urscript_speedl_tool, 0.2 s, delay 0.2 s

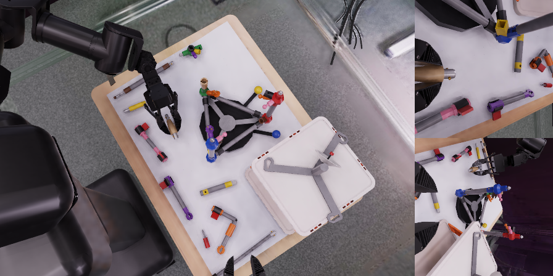R 80 830 -79, -3 46 89, 100 0 4, 39. L -112 1049 301, 25 77 -59, -91 -1 -40, 22. Camera 1102, 0 97 25, 100 0 0

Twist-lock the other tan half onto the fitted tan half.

speedl(in_tool([0.000, 0.000, 0.000, 0.00, 0.00, 0.00]), a=5) # right
rq_move(147) # right
speedl(in_tool([0.061, -0.063, -0.126, 0.07, -0.52, 0.53]), a=5) # left
rq_move(255) # left
